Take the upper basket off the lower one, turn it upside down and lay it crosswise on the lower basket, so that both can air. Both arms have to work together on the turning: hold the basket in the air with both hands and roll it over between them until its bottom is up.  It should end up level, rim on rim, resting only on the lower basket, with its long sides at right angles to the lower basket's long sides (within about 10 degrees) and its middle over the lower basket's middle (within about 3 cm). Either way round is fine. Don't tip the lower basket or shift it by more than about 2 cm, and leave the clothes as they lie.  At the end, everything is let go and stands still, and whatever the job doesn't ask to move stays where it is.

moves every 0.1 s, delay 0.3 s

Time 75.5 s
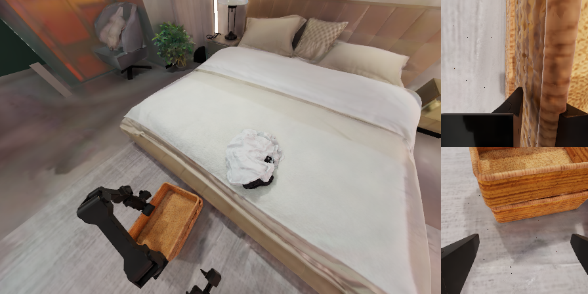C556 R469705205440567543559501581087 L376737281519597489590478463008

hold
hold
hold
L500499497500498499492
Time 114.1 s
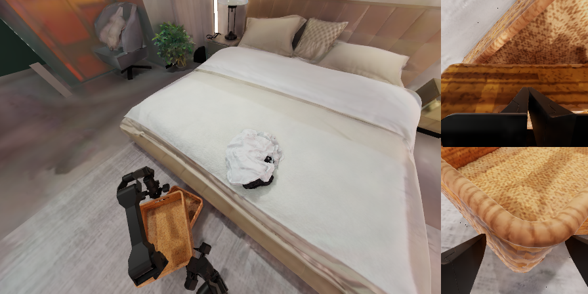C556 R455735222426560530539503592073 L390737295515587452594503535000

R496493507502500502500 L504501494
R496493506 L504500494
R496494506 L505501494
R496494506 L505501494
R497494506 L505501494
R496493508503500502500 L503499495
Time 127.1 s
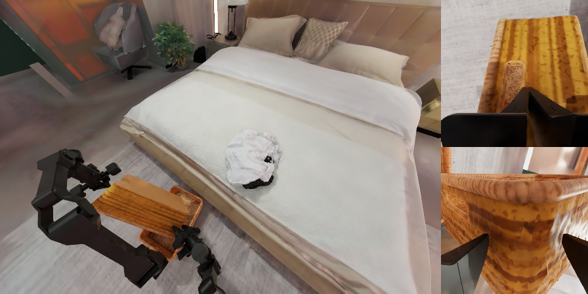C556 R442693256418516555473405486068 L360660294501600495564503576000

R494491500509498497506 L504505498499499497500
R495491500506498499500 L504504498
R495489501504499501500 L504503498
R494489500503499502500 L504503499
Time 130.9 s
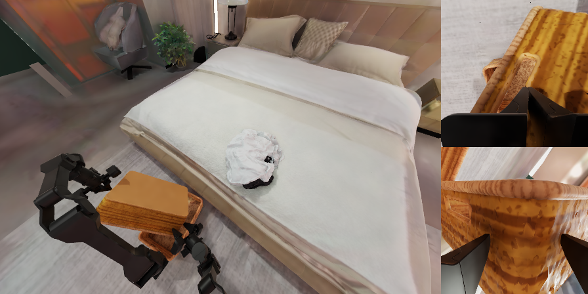C556 R442698256419518556453423457066 L358666292505600492559503580000

R492491498509498497506 L506508498498499496500
R493490499508498498500 L506507498498500497500
R493491498508498497500 L506507498498500497500
R494492499508499497500 L507508498498499496500
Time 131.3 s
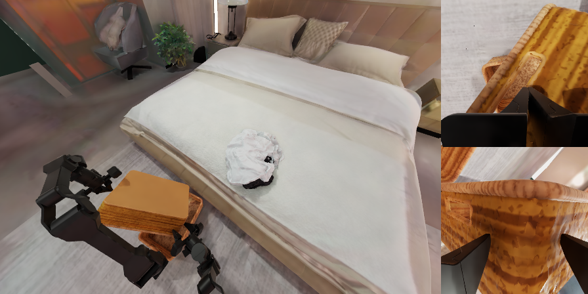C556 R442700255421520557446433449065 L358668291507599491558503582000

R493491498508498497500 L507508498498499496500
R493490499508498498500 L507508498498500496500
R493491499507498498500 L507508498498500496500
R493490499507499498506 L507507499498500496500
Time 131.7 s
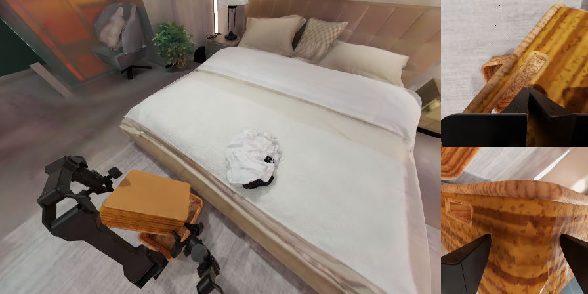C556 R442701255421521558443439445064 L358670291508599490557503582000

R493490499508499498500 L507507499498499496500
R494490499508498498500 L507507499498499496500
R494490499507498498500 L506507498498500497500
R493490499506498499500 L507506498498500497500
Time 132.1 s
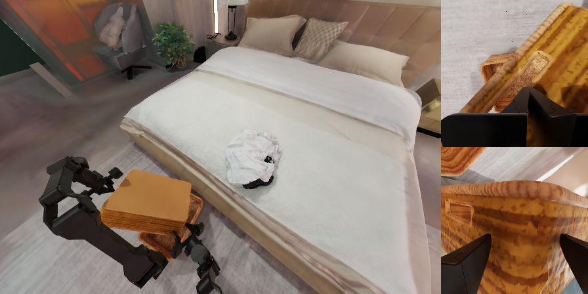C556 R443702255423522560440445442064 L358672291510599490556503583000

R492490499506499499500 L507507499498500497500
R492489499506499498500 L507507499498500496500
R493490499506498499506 L507507498498500496500
R493489499505498500500 L507505498499500497500
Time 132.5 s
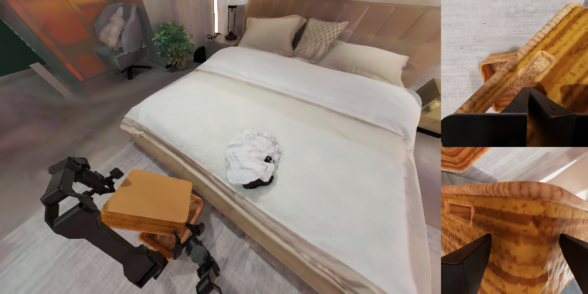C556 R443703255424523561437451439063 L358673292510599489555503583000

R492488500504498502500 L507503498
R492488499503498502500 L506503498499500497500
R492487499503498502500 L506503498498500497500
R492487500503498502500 L507503498498501497500
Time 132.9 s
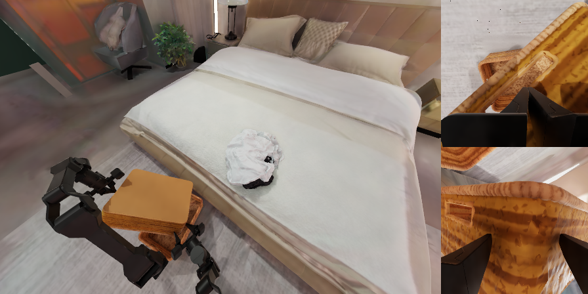C556 R444704254425523561436455438063 L358674292511599489555503583000

R493488500503498502500 L507503498498501497500
R492487500504498502500 L507503498499500497500
R492488500503498502500 L506502499
R492487500503498502500 L506503498498500497500
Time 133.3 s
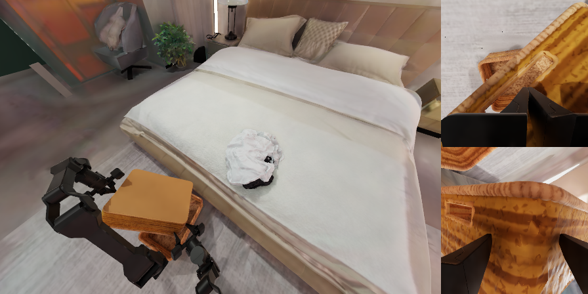C556 R443704254425524561436455438063 L358674291511599489555503584000

R493487501504498502500 L506503498498501498500
R492487500504498502500 L507503498499501497500
R492487500503498502500 L507503498499500497500
R492487500503498502500 L506503498
R492488500503498502500 L507502499
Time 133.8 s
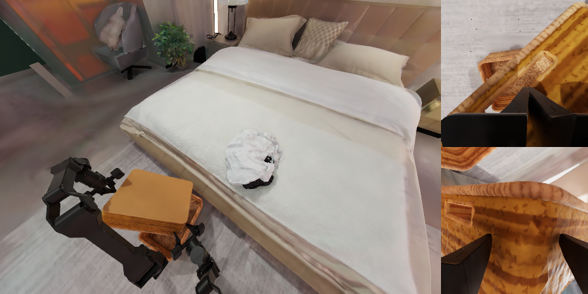C556 R443704254425523561436455438063 L358674292511599489555503584000

R493488500503498502500 L507503498498501497500
R492488500503498502500 L507503498498501498500
R492487500503498502500 L506502498
R492488500503498502500 L506503498499500497500
R492488499503498502500 L506502499499500497500
R492488500504498502500 L507502498499500497500
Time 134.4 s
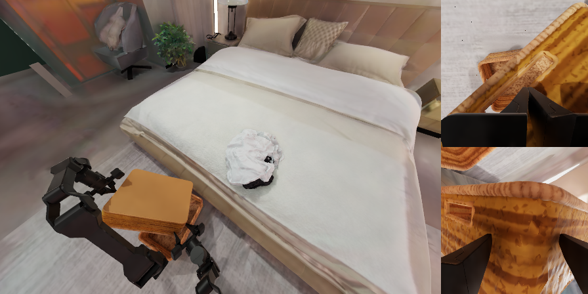C556 R443704254425523561436455438063 L358674292511599489555504583000

R493489500503498502500 L507503498499501497500
R493487500503498502500 L507503498498501497500
R492487500503498502500 L506502498
R493488500503498502500 L506502498
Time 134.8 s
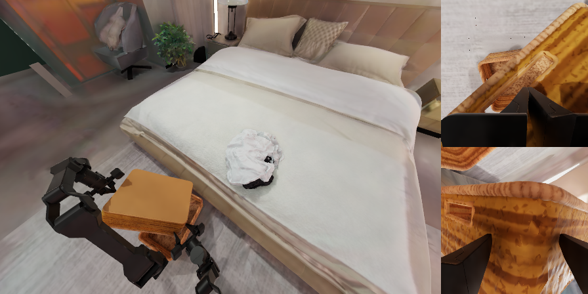C556 R443704254425523561436455438063 L358674292511599489555503584000

R492488500503498502500 L507503498499500497500
R492488500503498502500 L507503498
R493489499506498499500 L507507498498500497500
R494491496508499496500 L507510499498500496500
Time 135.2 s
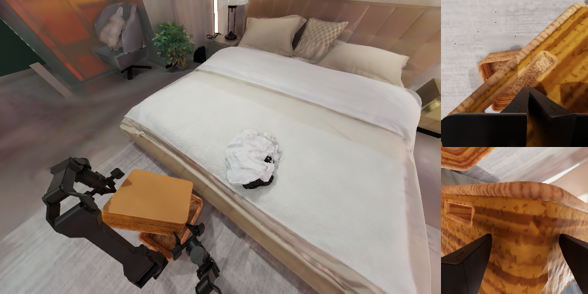C556 R443704254425523561436455438063 L358674292512599489555503584000

R494493494509499494500 L507514499497500495500
R494493493509499493500 L508517498497499495500
R494493494508499494506 L508517498497499495500
R494492493507500494500 L508518497497499495500
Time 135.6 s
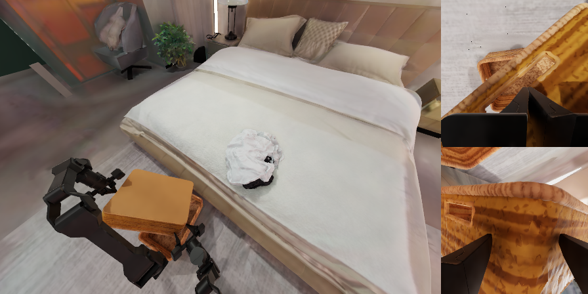C556 R444705253426525562433461437062 L359676292513598488555503584000

R494493492507500494506 L508518497497499495500
R493492492507500495500 L509517497497500495500
R493493494506499496500 L508515497497500495500
R493492493506499496500 L508515497497500495500
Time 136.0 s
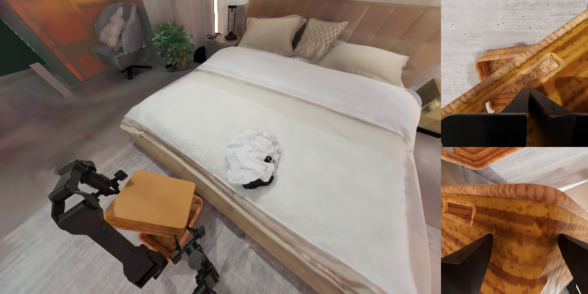C556 R445706251430529565429473435061 L359682292516598487553503585000

R494491492506500496500 L509516496497499495500
R493491490505500495500 L510517496497499495500
R493491491505500496500 L510516496497499495500
R494493492504500496500 L510517497497500495500
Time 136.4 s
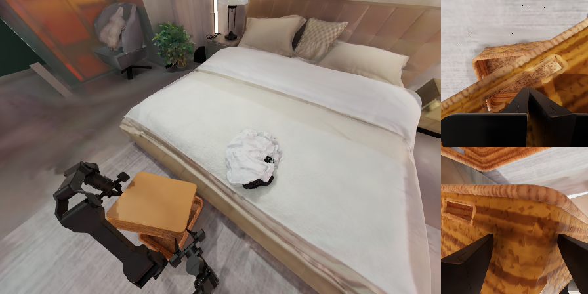C556 R445708247434532568426485435059 L360688291519597485553503585000

R494494492504499497500 L511516497497500495500
R494494493504500497500 L510517497497500495500
R494494492503500497500 L510517498497500495500
R494494493503500497500 L510515498497500495500
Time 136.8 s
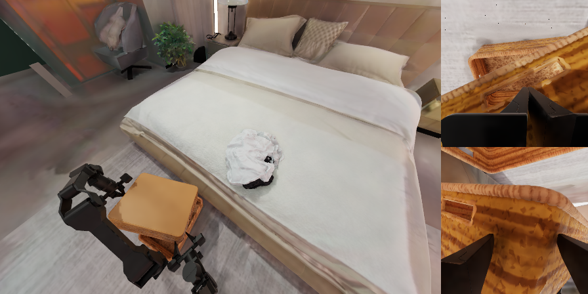C556 R446708244437535570424492436059 L361693291522596484552503586000

R494495494502499498500 L512515497497500495500
R493496495501500499500 L511515498498500496500
R494497495501500499500 L511517498498500496500
R494498495501500499500 L511517498498500496500
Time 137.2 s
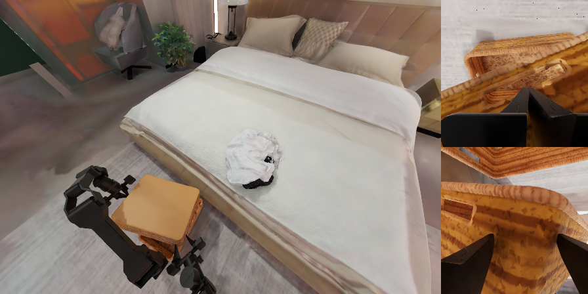C556 R447709241441538571422498437059 L363699291525595482552503586000

R494498495501500499500 L511516498497500496500
R493497496 L510512498497500496500
R494498497501499499500 L510513497497500496500
R494499496500499498500 L510514497498500496500
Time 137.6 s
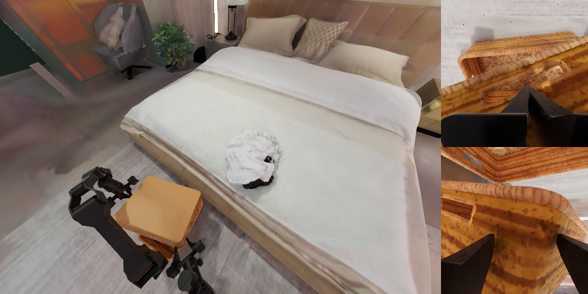C556 R447712238445541572421501439058 L365705292527594481552502586000

R494498495500500498500 L511515496498500496500
R493498496 L510515496498500497500
R494498497501500500500 L509514497498500497500
R494498497501500499500 L510512496497500496500
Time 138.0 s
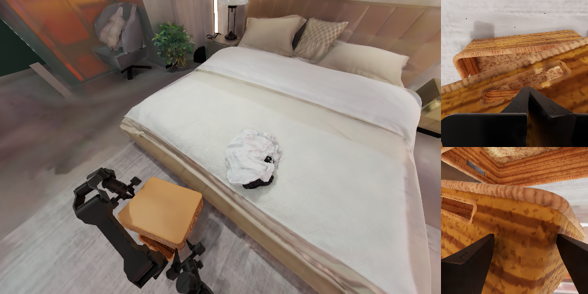C556 R447714236447545572421504439058 L366710292529594481551502586000

R494496499 L509509497498500497500
R493495500 L508509496498500497500
R493496499501499501500 L507509496498500497500
R493497499 L508509496498500497500
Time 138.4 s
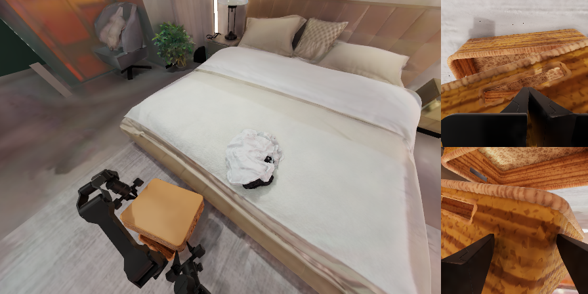C556 R448716234449547572420506440058 L367714292530593480551502586000

R493496500501499500500 L508508496498500497500
R493496500 L507508497498500498500
R492495500 L507507497
R492495500502500501500 L507506497498500498500
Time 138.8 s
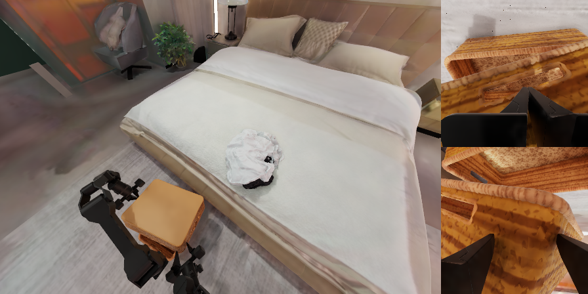C556 R448717233450549572420507440058 L368717292531593480551502586000

R493495500 L507506496498501497500
R493495500 L506507495498500497500
R494496500501499501500 L507507496498500497500
R493495501 L506504497
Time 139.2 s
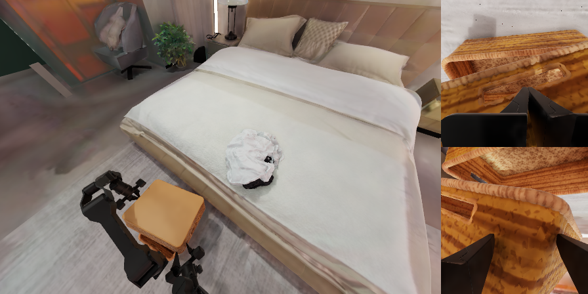C556 R447718232452550572420508441058 L369719292531593480551502586000

R492494501 L506504496
R492494501501499501500 L506505496
R493495500 L507506496
R494496501 L506506496
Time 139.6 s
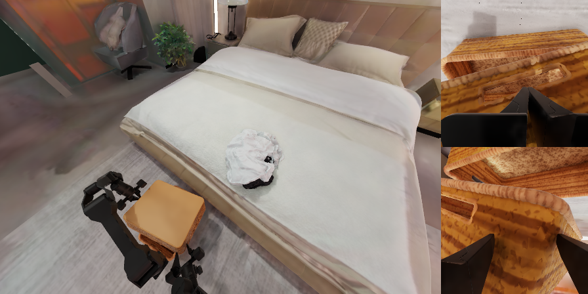C556 R447719232452550572420509441058 L369720292531593480551502586000

R493495501501499502500 L506506497
R493496501 L506506496
R493494501 L507504496
R493494501 L506502497
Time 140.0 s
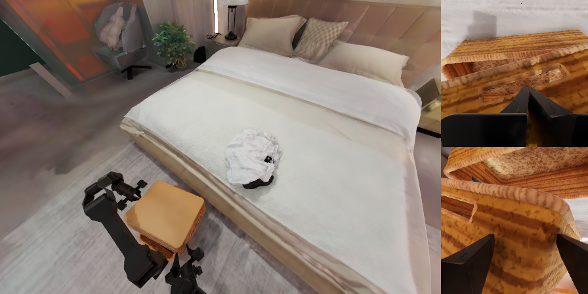C556 R447720231453551572420509441058 L369722292531593479551502586000

R493493502 L506502496
R494493501 L506502496
R493492502 L506502496
R494493501 L506502496
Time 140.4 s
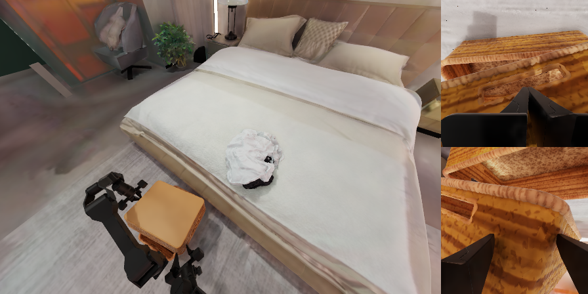C556 R447721231453551572420509441058 L369723292531593479551502586000

R494493502 L505501496
R494493501 L505501496
R493493502 L506502496
R493494501 L506502496
R493493502 L506502496
R494493502 L506501496
R494492502 L506501496
R494493501 L506502496
R494493502 L507502496
R494493502 L506502496
R492497501501500501500 L506505496499500499500
R491501500500501500500 L505509496
R489504498 L506512496
R490506498500501501500 L505512496
R490506499500501500500 L504512496499500499500
R488505499500501501500 L504513495
R489506498500501501500 L503513493499500499500
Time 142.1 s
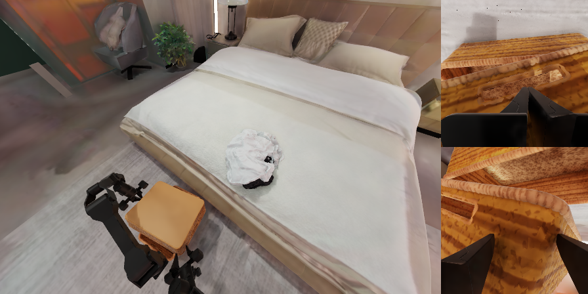C556 R446724230456553572419510443058 L369726292531593480551502586000

R489506498500501501500 L503512494499500499500
R488506498500501502500 L503512494499500500500
R488506498499501502500 L502512494
R489506498499501502500 L502512493499500499500
